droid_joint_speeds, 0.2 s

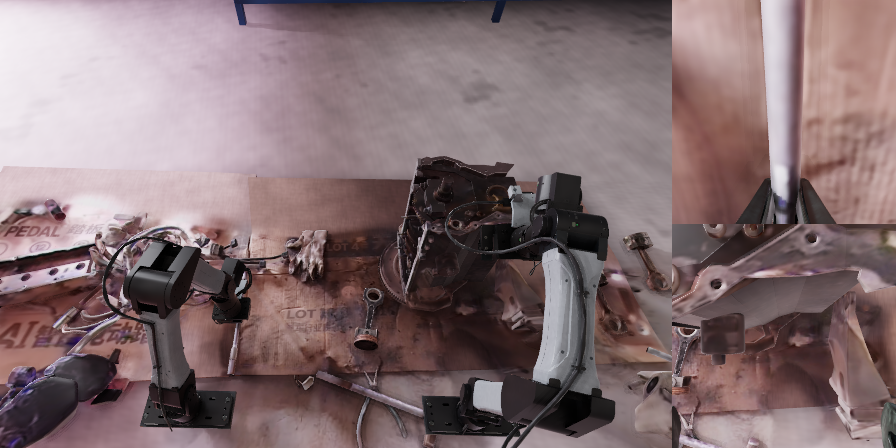R joints -12 78 97 -83 -6 -11, 280 -373 467, 45 1 -89, 1 -100 0, 98. L joints -9 120 44 -13 -1 -11, 265 288 51, 0 1 -100, 3 -100 -1, 13. Camera -131 -46 1134, 57 3 -82, 3 -100 -2

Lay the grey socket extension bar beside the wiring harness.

[0.00, 0.00, 0.00, 0.00, 0.00, 0.00, 0.00, 0.00, 0.15, -0.01, 0.15, 0.01, -0.01, 1.00]
